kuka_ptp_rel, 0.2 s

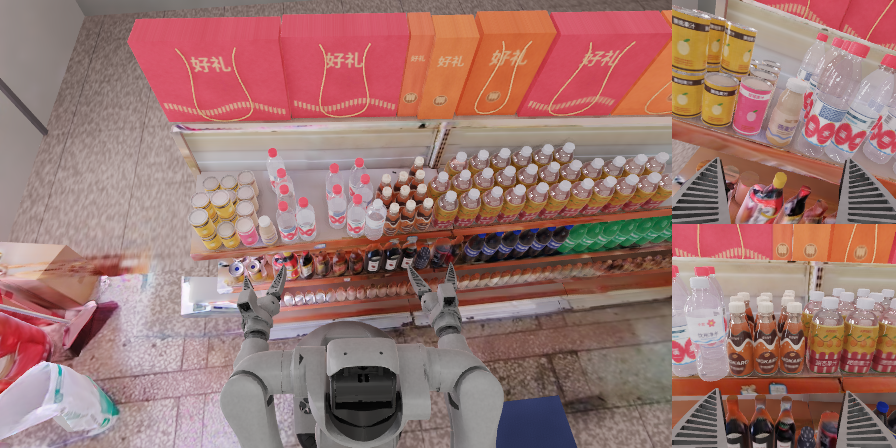R joints -144 4 9 -167 5 -23 7, 359 -249 111, 94 3 -34, 3 -100 1, 119. L joints 141 -18 -11 -168 -17 32 -10, 351 271 94, 92 3 -38, 15 -94 29, 119. Camera -140 42 1267, 50 0 -87, -1 -100 -1

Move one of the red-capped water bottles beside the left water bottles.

R: GRIP(119.6)
L: PTP_REL {A1 -3.76, A2 1.49, A3 -7.17, A4 -3.98, A5 -4.94, A6 8.00, A7 -0.88}
L: GRIP(79.5)
